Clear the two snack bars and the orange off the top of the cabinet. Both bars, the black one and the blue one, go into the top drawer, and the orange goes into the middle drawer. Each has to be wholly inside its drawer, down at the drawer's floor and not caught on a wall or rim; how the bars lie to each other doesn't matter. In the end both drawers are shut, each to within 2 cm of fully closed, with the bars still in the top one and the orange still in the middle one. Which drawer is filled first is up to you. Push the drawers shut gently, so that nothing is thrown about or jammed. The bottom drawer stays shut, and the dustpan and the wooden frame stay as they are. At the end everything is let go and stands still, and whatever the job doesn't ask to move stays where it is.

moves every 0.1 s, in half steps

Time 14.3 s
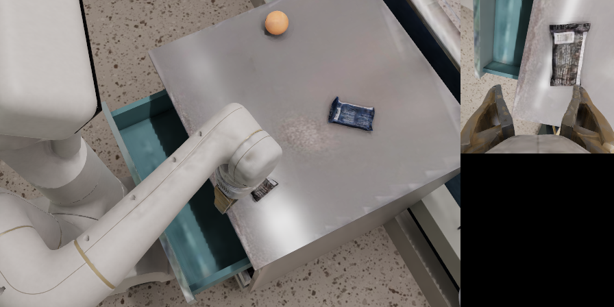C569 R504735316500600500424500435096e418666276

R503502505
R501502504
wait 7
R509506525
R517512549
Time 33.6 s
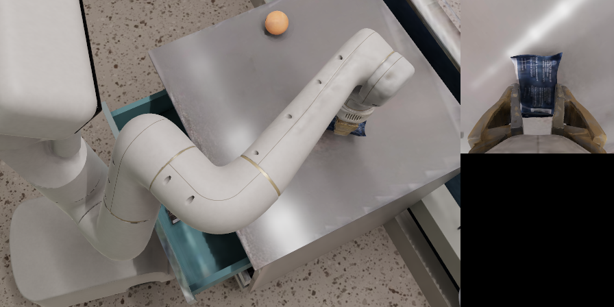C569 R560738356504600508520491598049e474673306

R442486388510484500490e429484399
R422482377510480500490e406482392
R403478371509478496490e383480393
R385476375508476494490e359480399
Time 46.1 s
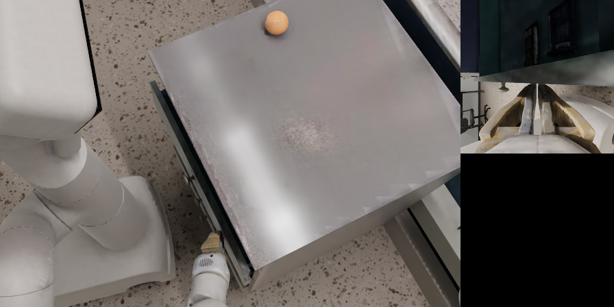C569 R491792308511556582474422557000e419686250

R513498507
R515498508
R511498505
R507498504
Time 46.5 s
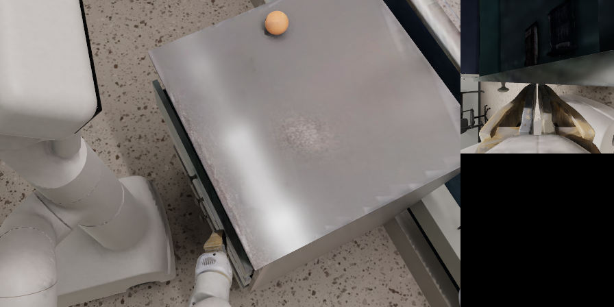C569 R493792308511556582474422556000e420686250

R505498503
R505498503
R505498503
R504498501
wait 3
R488520497502500499514
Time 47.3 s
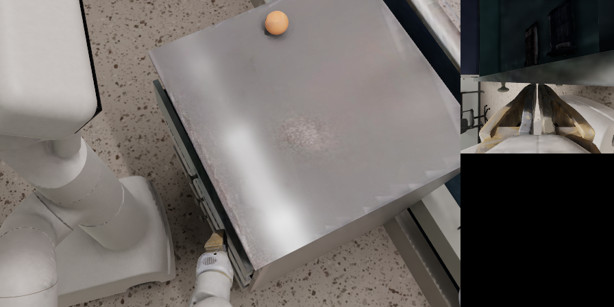C569 R493792308511556582474422556002e420687249

R475542494504502499508
R463560500503504503515
R460566505503502503510
R461564509504500501507
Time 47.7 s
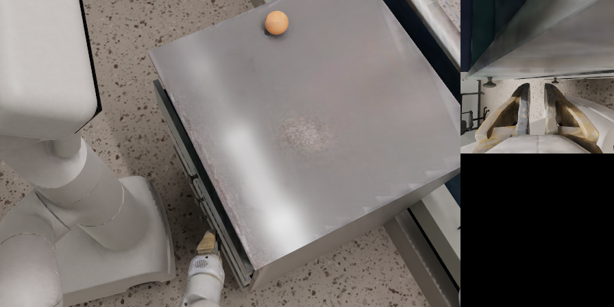C569 R488803309513554583474421555018e421693244

R465564519505502503513
R467564527505502503513
R468564532504502501507
R477538517
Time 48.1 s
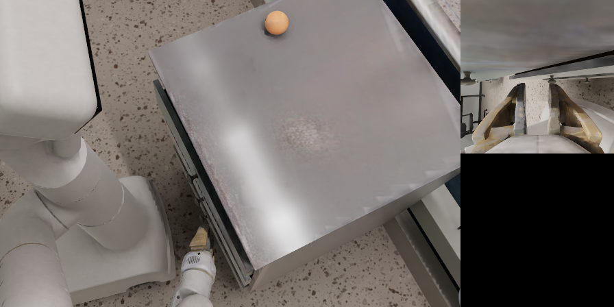C569 R483815314515552584475420554031e423702238

R475538519503500503513
R473554527504502501513
R467564535505500503507
R477538521
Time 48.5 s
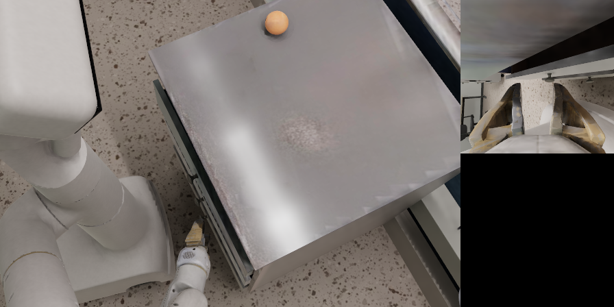C569 R480824319515550585476418552043e426711233

R479538522504500501513
R475554527502502499513
R465562535505502503507
R476536523
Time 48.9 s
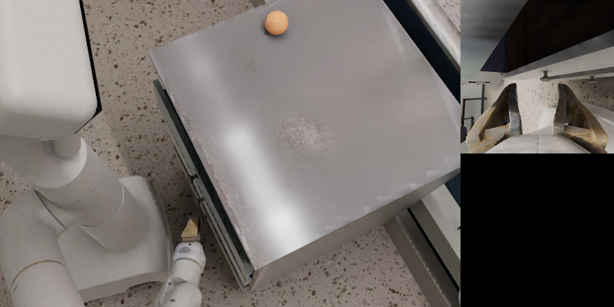C569 R476834324517548586477417551055e429722229

R476538523504500501513
R475552529502500500513
R467562537505500503507
R476536523
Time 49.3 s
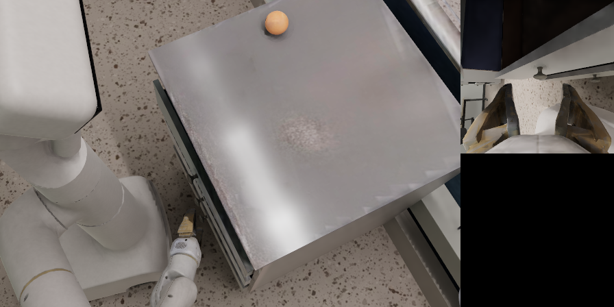C569 R473843329517547587477416550067e432733225

R484532533504500501505
R492540543502500500505
R488538551
R489522530
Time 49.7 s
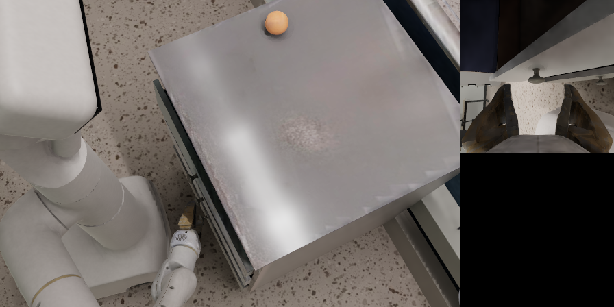C569 R473850336518546587477416549072e437744224

R492516527
R498516528
R495514530
R495510523
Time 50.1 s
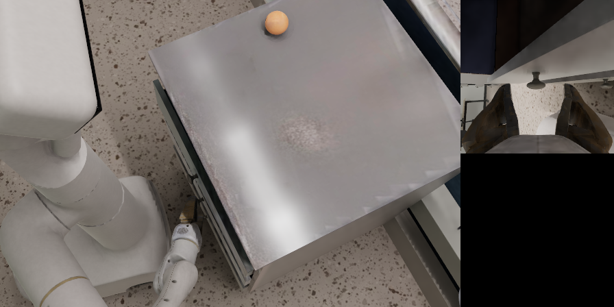C569 R473853341518546587477416549072e442749224

R495508519
R494508515
R493506513
R495506511
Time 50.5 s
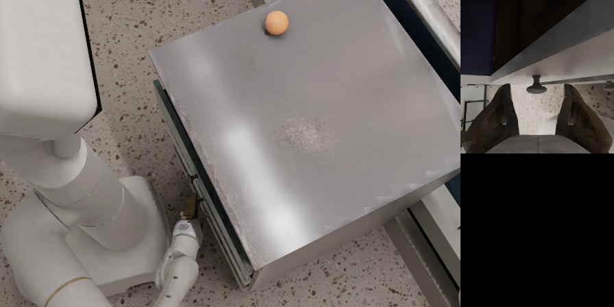C569 R474854344518546587477416549072e444752224

R495506511
R496506509
R496506509
R496504507
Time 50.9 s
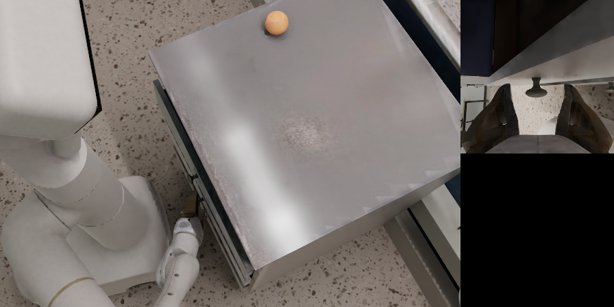C569 R474855346518546587477416549072e446754224

R495502503500500500460
R494500501500500500460
R492500500500500500460
R492500500500500500462
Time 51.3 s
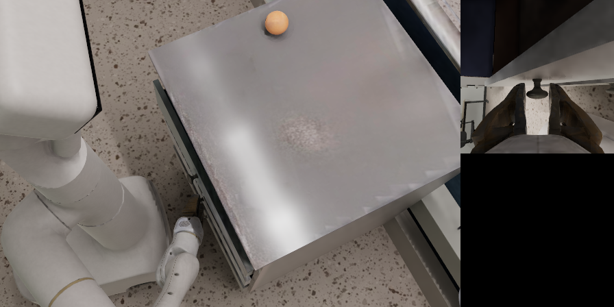C569 R474855346518546587477416549032e446754224

R492502498500500500469
R494502499500498500469
R494502499500498500469
R496502499
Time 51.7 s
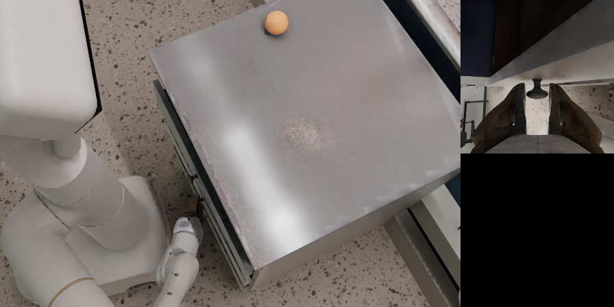C569 R474855346518546587477416549032e445754224

R496502499
R496502499
R496502499
R496502499
R496502499
R496502499
R496502499
R496502499
R496502499
R496502499
R496502499
R496502499
R487502495
R479502493
R464502486
R455502481
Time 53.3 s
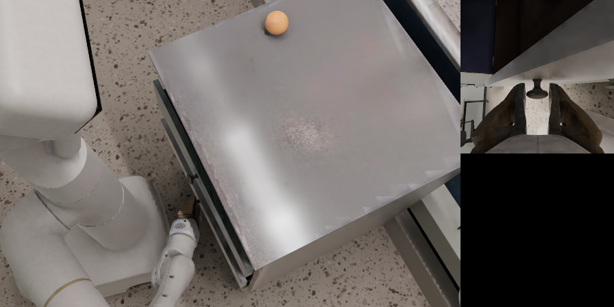C569 R470855344518546587477416549032e441754223

R438502473
R431502470
R453502481
R453502481
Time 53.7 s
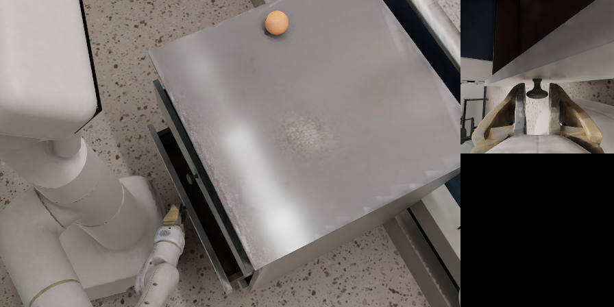C569 R460855340518546587477416549032e430752221

R442500476
R448500478
R455502481
R460500485
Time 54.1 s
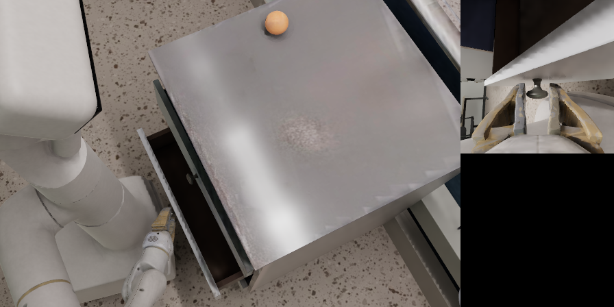C569 R451855335518546587477416549032e421750219

R455500481
R470500489
R475500492
R477500493
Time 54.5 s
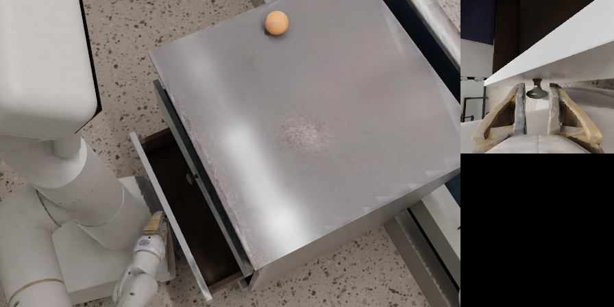C569 R446855333518546587477416549032e415748219

R475500492
R479500493
R482500496
R486500497
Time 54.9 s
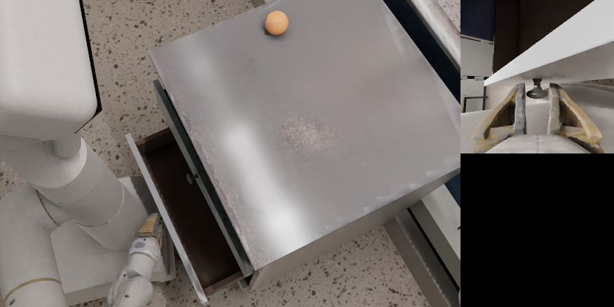C569 R443855331518546587477416549032e412747219

R488500497
R486500497
R484500496
R484500496
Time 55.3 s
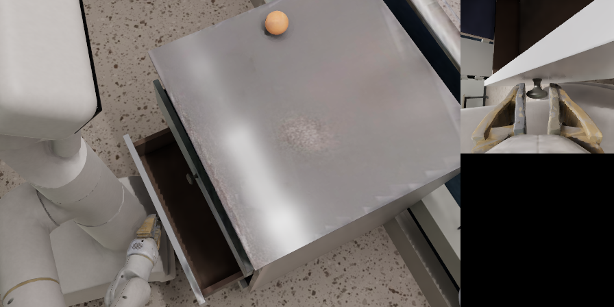C569 R441855331518546587477416549032e411747219

R490500498500500502535
R494500501500500502535
R498500500500500500529
R504500499500500500510
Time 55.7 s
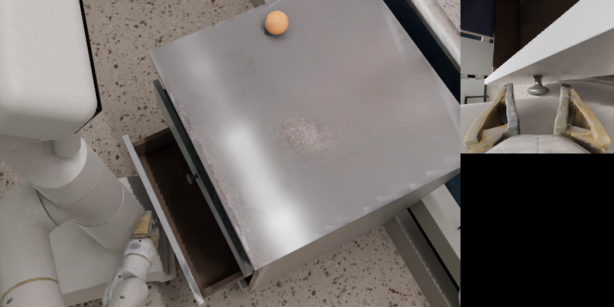C569 R439856331517546587477416549065e410746219

R504500499
R504500499
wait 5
R497486477
R492472453
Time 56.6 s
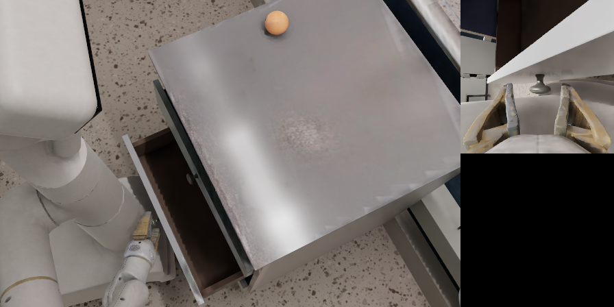C569 R439853328517545588477415548066e408742220

R501448434495500497500
R510424430491498494500
R521406437487494493500
R527400447485492492500
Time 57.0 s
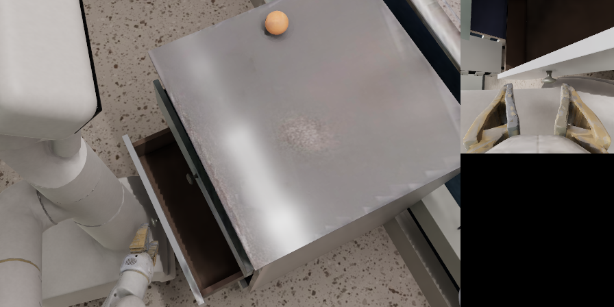C569 R441837316515549586473418551066e399720228

R530394466486492491505
R530392478486492491505
R525390498486492491500
R524390512484492490500
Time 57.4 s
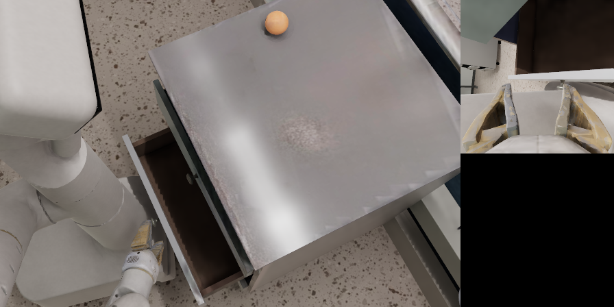C569 R447814314514555583466424556070e391696245

R522392520485492492500
R522392520485492492500
R524392520486492491505
R526392522486492491505
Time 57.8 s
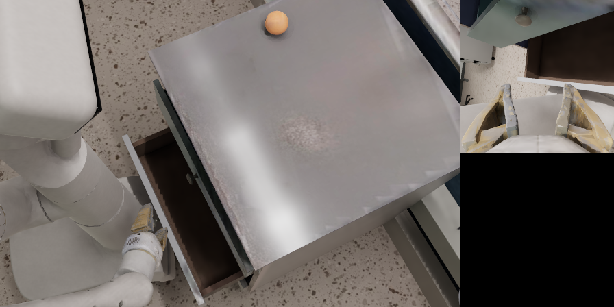C569 R452792319511561579459431559073e383679267

R524394522485492492505
R524394522485492492500
R526392522486492491500
R525392524486494491500
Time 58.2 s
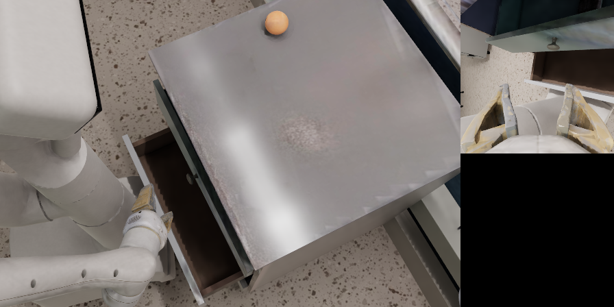C569 R457769325510566574452438562076e376669290

R525392524485494492500
R525394524485492492500
R532398532486492491506
R538402540486492491506
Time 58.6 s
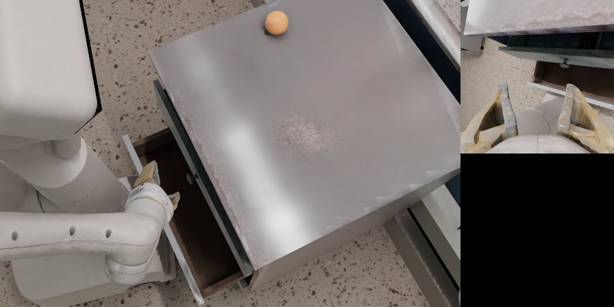C569 R463747331510572568445447564080e371665306

R548416556486490491505
R556430567486490491500
R551456565488490491500
R546476558492492492500
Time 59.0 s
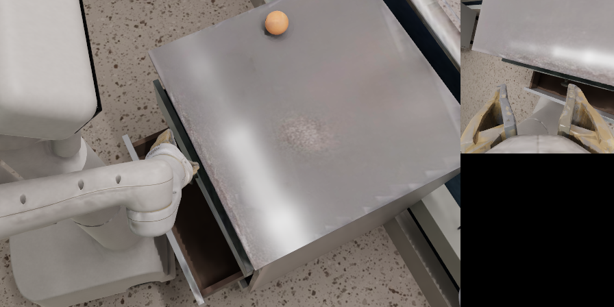C569 R473735343511578561439456566083e374664306

R543482555493492494500
R529488535497494497500
R530494538497494497500
R541496546495496497500
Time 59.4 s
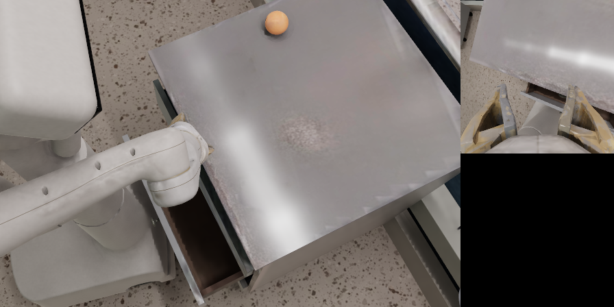C569 R481732352511581558436461566083e382665296

R544492559495492495500
R528496539497494497500
R528496539499492498506
R542496547495494497506
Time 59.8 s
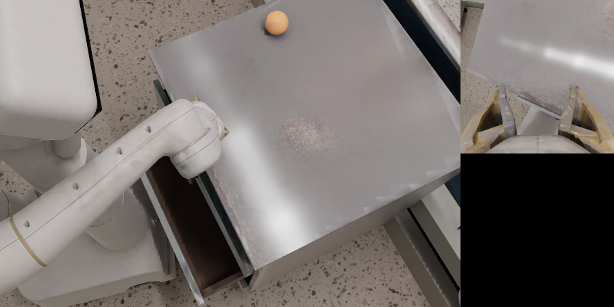C569 R489731361512583555433466566087e395667285

R544494559495492497500
R527496541499494498500
R530498540499494498500
R543498545495496497500
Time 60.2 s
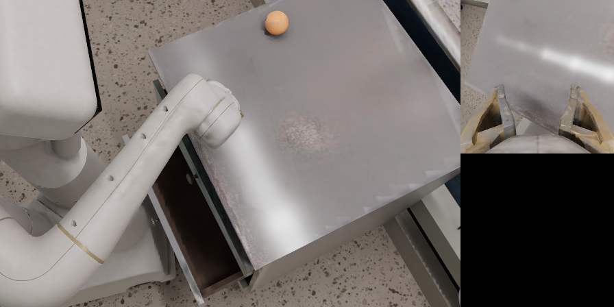C569 R496730370512584552430470565089e412669278

R544496557495492497500
R530498540497494497500
R530498540497494497500
R541498546495494497500
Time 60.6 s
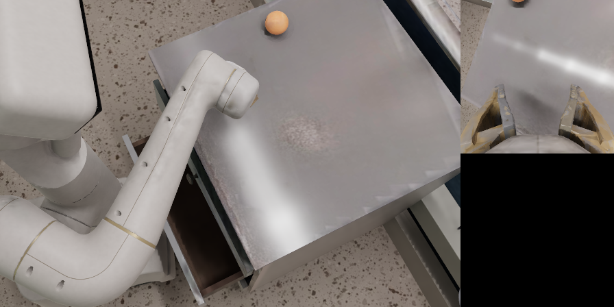C569 R504729379513586549427475564089e430671277

R544498559495492497500
R530500540496496499500
R530500540496496499505
R542496547493496496505
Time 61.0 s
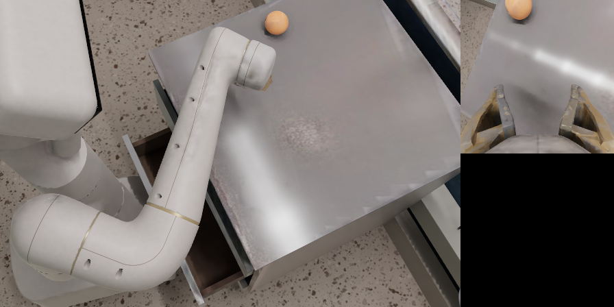C569 R512728388514588546425479563092e447674280

R546498558495494497500
R531500542496494499500
R530502540496496499500
R542498549495496497500
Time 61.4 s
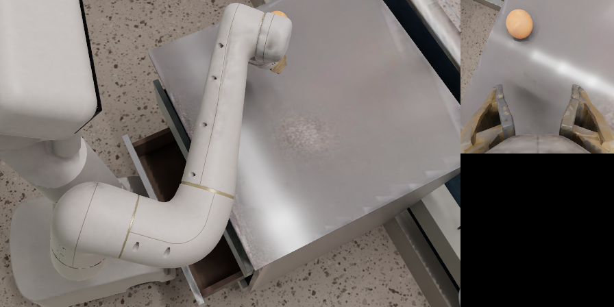C569 R519727397514589543422483561093e461677288

R546500558493494496500
R532502540496496499500
R530502540496496499500
R541498544493496496500
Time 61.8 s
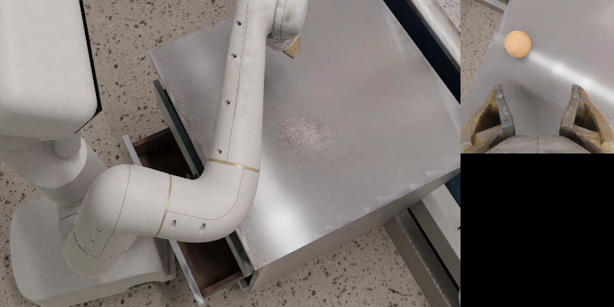C569 R527726406515591540420487559093e473679297

R537502552495494497500
R531502542497494497500
R528502531496496499505
R523502526496498499505
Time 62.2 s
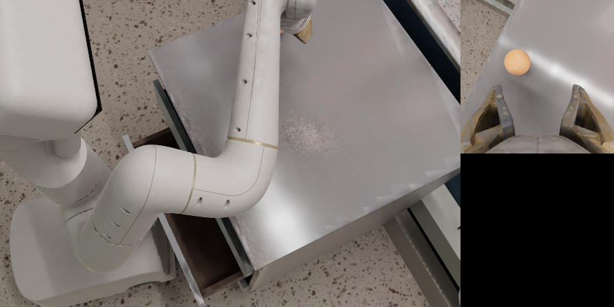C569 R533725414516591537418491557096e480682306

R519504523
R514502518498498500500e507494524
R513502513e501492521
R510498509499500498500
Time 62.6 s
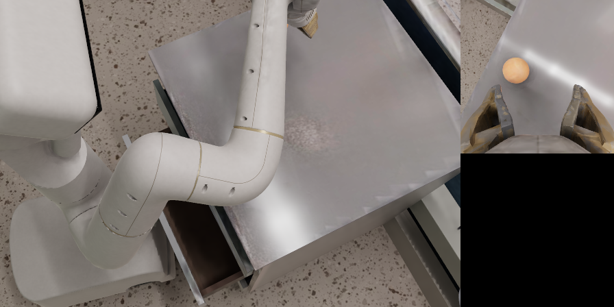C569 R536725417515592536418491557097e483682311

R508500510
R508500508499498498500
R508502508
R508502508
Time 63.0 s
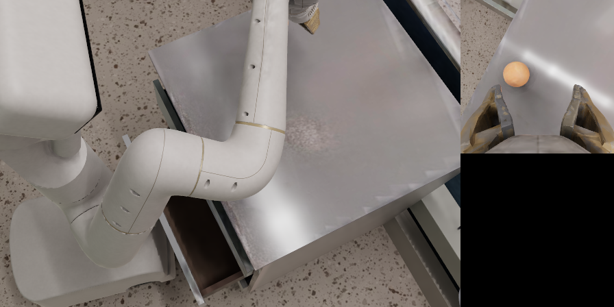C569 R537725419516592536417493556097e483682313

R507504506
R506504501
R504504499e495492505
R504502499e495492505
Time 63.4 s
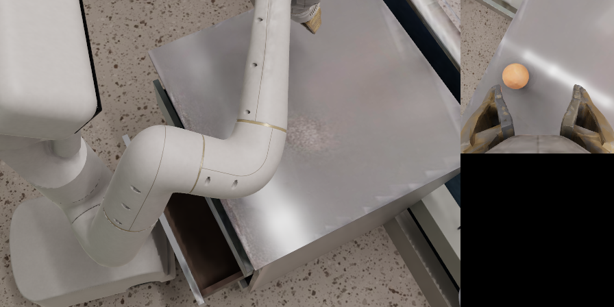C569 R538725420516592536417492556097e484682314

hold
hold
hold
hold
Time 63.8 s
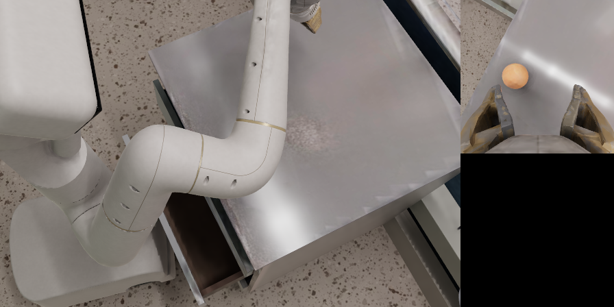C569 R538725419516592536417493556097e483681314

hold
hold
hold
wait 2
R485510513494500501500
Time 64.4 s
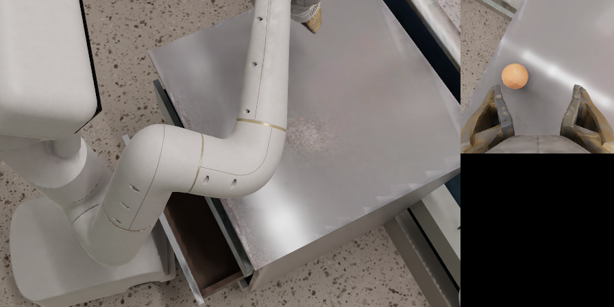C569 R538725420516592535418493556097e484681315

R472520524489500504500
R459532536486498507500
R458540540484500509500
R468534534488500507500
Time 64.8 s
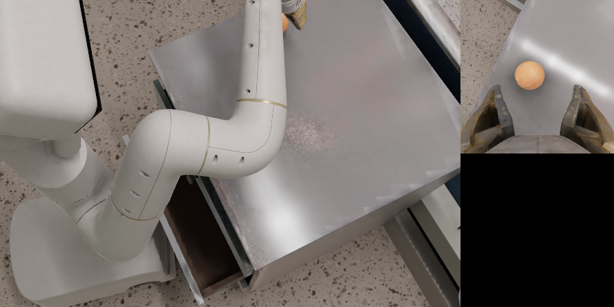C569 R530731426512596526418495556097e486682323

R486544524488500506500e507498541
R498558516486500507500e508500543
R499552512489500504500
R502544509
